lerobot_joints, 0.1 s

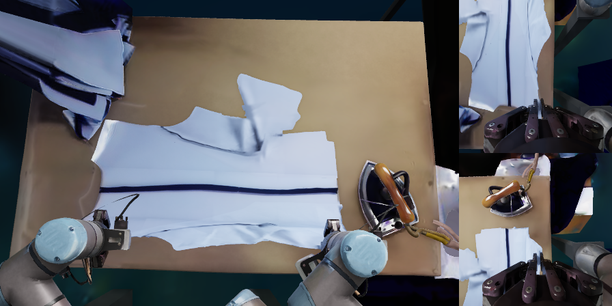R joints 46 -123 133 -100 -92 -132, 273 -391 207, -1 -2 -100, -100 2 1, 9. L joints 38 -112 130 -109 -91 -140, 295 138 185, -1 0 -100, -100 3 1, 9. Camera 322 -143 1250, 17 -1 -99, 0 -100 2
{"right_j1.pos": 46.0, "right_j2.pos": -123.1, "right_j3.pos": 132.7, "right_j4.pos": -100.3, "right_j5.pos": -91.6, "right_j6.pos": -131.9, "right_grip.pos": 10, "left_j1.pos": 38.0, "left_j2.pos": -111.9, "left_j3.pos": 130.5, "left_j4.pos": -109.0, "left_j5.pos": -91.0, "left_j6.pos": -139.8, "left_grip.pos": 10}

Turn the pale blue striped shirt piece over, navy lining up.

{"right_j1.pos": 45.6, "right_j2.pos": -121.9, "right_j3.pos": 115.7, "right_j4.pos": -85.9, "right_j5.pos": -91.3, "right_j6.pos": -132.4, "right_grip.pos": 0, "left_j1.pos": 36.2, "left_j2.pos": -114.1, "left_j3.pos": 115.1, "left_j4.pos": -92.0, "left_j5.pos": -89.7, "left_j6.pos": -142.1, "left_grip.pos": 0}
